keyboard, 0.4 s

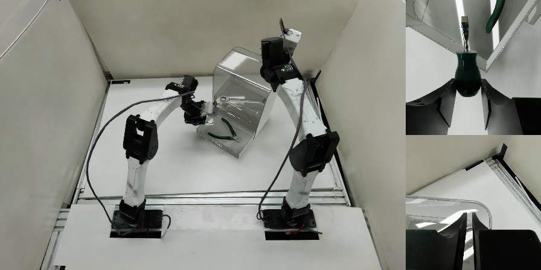R 284 609 694, 48 35 80, 85 2 -52, 7. L -52 858 614, 47 88 8, -11 15 -98, 33. Camera 956, -2 85 53, 100 3 0

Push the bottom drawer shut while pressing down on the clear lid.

R> s1 x1 L> d54 f11 s7 i4 e2 x33
